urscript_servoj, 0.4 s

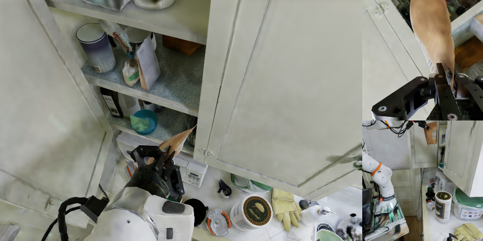R joints -17 -46 16 -115 -8 124 61, 449 11 780, 76 -32 -56, 62 60 50, 5. Camera 245 9 1252, 51 -6 -85, -11 -99 1
servoj([-0.2930, -0.7983, 0.2726, -2.0077, -0.1473, 2.1653, 1.0707])
rq_move(240)

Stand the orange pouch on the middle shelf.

servoj([-0.5336, -0.3363, 0.6061, -1.4166, -0.3186, 1.9726, 1.2641])
rq_move(254)
